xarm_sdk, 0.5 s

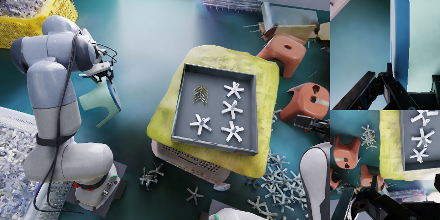R 349 -356 785, 49 0 -87, -2 100 -1, 88. L 491 552 310, -20 -29 -94, -66 75 -9, 47. Camera 6 3 1322, 40 13 -91, 35 -94 1
right.set_servo_cartesian([349.0, -355.7, 784.9, -179.1, 29.5, -178.3])
right.set_gripper_position(846)
left.set_servo_cartesian([490.8, 552.1, 309.7, -174.6, -20.1, -140.4])
left.set_gripper_position(450)

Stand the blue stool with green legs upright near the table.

right.set_servo_cartesian([349.0, -355.7, 785.0, -179.1, 29.5, -178.3])
left.set_servo_cartesian([468.2, 530.1, 334.4, -150.0, -29.9, -126.1])
left.set_gripper_position(56)
